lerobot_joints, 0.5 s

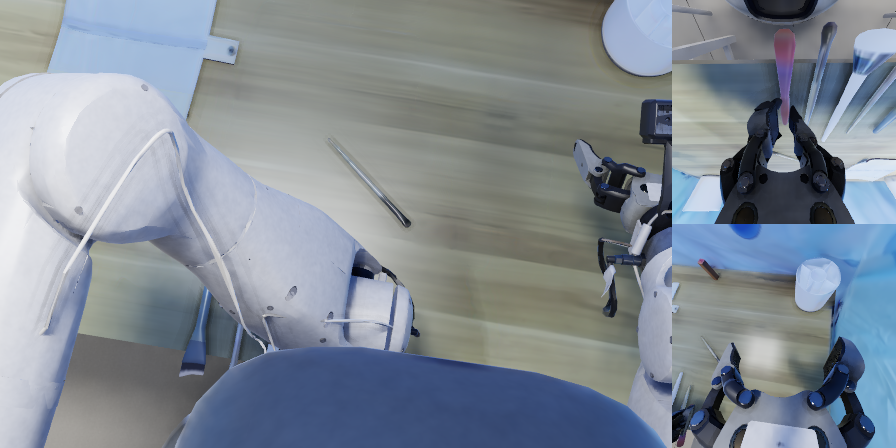R joints -89 -80 93 -126 -76 -4 63, 455 -239 205, 80 14 -58, 16 -99 -2, 121. L joints -12 -95 49 -103 74 -36 -18, 225 22 26, -1 0 -100, -3 100 0, 9. Camera 188 26 1030, 16 3 -99, 18 -98 0
{"right_j1.pos": -89.3, "right_j2.pos": -79.7, "right_j3.pos": 93.1, "right_j4.pos": -126.4, "right_j5.pos": -75.6, "right_j6.pos": -3.8, "right_j7.pos": 63.4, "right_grip.pos": 100, "left_j1.pos": -11.7, "left_j2.pos": -94.7, "left_j3.pos": 49.3, "left_j4.pos": -102.8, "left_j5.pos": 73.5, "left_j6.pos": -36.2, "left_j7.pos": -17.6, "left_grip.pos": 7}

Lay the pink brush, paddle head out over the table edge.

{"right_j1.pos": -89.3, "right_j2.pos": -79.7, "right_j3.pos": 93.1, "right_j4.pos": -126.4, "right_j5.pos": -75.6, "right_j6.pos": -3.8, "right_j7.pos": 63.4, "right_grip.pos": 100, "left_j1.pos": -9.7, "left_j2.pos": -95.4, "left_j3.pos": 50.3, "left_j4.pos": -100.8, "left_j5.pos": 74.6, "left_j6.pos": -35.7, "left_j7.pos": -16.7, "left_grip.pos": 17}
